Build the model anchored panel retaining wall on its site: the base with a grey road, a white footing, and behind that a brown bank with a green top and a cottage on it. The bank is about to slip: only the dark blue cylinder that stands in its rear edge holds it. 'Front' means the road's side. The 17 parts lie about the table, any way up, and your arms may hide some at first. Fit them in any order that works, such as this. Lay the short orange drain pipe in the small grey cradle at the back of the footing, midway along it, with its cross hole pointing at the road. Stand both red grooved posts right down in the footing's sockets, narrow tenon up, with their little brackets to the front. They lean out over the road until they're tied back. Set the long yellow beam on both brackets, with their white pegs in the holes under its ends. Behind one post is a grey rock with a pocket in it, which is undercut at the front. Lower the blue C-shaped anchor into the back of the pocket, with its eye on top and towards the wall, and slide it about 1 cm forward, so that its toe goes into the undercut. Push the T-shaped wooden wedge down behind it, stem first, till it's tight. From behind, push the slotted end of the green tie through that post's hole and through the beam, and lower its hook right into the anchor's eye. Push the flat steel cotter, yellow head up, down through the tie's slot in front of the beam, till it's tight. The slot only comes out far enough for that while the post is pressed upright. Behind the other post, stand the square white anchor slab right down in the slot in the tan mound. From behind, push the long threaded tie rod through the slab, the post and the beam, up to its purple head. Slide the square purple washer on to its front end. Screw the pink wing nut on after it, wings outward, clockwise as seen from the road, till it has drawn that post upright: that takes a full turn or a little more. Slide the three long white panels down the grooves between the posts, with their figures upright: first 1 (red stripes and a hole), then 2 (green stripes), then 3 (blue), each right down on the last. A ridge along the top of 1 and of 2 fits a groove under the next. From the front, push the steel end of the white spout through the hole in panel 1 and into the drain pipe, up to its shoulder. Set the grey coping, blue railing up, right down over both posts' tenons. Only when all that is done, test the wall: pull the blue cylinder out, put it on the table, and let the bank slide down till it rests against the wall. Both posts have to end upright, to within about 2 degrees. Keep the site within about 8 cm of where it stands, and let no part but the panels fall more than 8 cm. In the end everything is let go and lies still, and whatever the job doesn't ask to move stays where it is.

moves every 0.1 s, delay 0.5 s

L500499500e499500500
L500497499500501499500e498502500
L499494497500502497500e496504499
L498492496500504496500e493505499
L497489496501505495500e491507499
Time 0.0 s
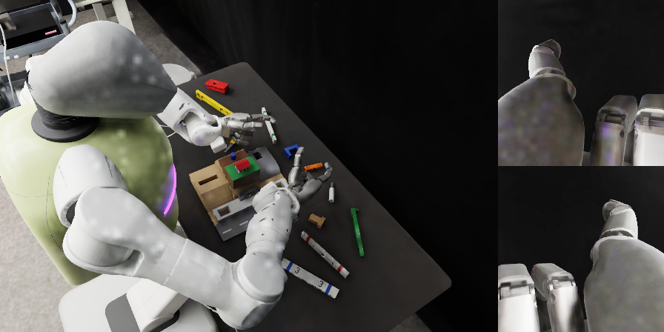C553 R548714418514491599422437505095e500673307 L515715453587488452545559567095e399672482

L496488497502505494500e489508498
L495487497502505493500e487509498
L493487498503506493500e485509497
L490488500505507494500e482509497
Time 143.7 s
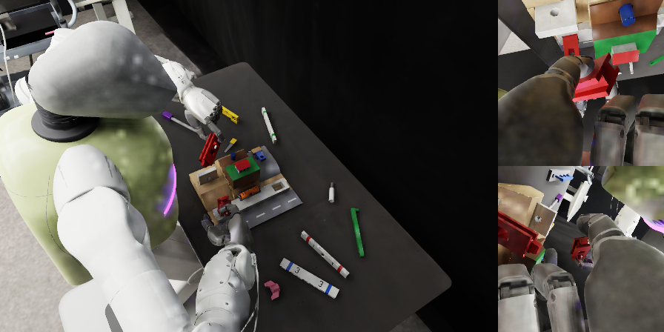C553 R477718373439542567421471446040e480644267 L475707433536589472582456464023e367664485

R503510488496520525500e488501493
R502510488496518524500e488500493
R500510488497516522500e489500494
R498508490497513518500e491499495
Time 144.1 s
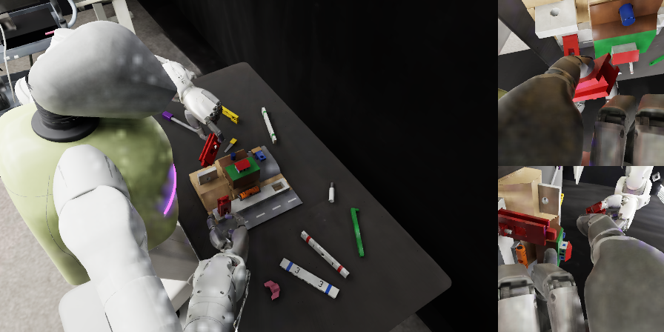C553 R481720371451527582423442473040e476646264 L475707433536589472582456464023e367664485

R498506493498509513500e493499497
R499504495499506508500e496500498
R500501498500502503500e498500499
hold
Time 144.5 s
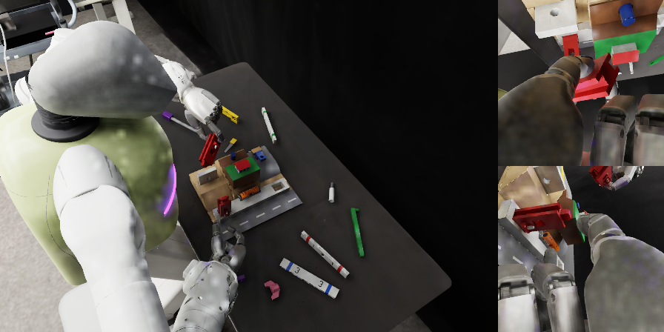C553 R483724366468517593446416497040e471646261 L475707433536589472582456464023e367664485

hold
hold
hold
Le500500500
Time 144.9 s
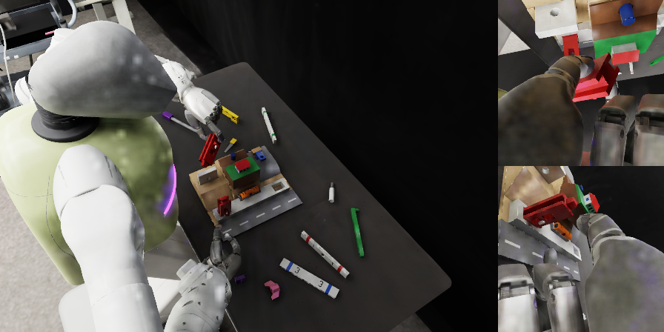C553 R482726363477514596461408504040e468646260 L475707433536589472582456464023e367664485

Le500500500
Le500500500
Le500500500
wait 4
Re501500500
R500502501499501503500e503500502
R500504502499501507500e508500504
R500505504498502510500e512499506
R498506506498502514500e514500508
R497507508499502516500e517502510
R495506512500503518500e518504512
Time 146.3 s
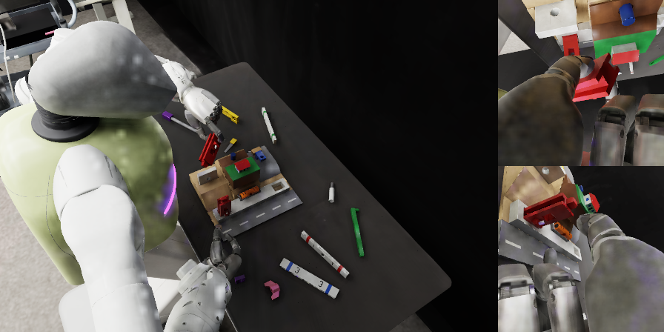C553 R482727363477514596462408505040e468646260 L475707433536589472582456464023e367664485

R493504516500503521500e519506513
R491502521501503523500e519509515
R489500525502503524500e519512516
R487497528504503525500e518515517
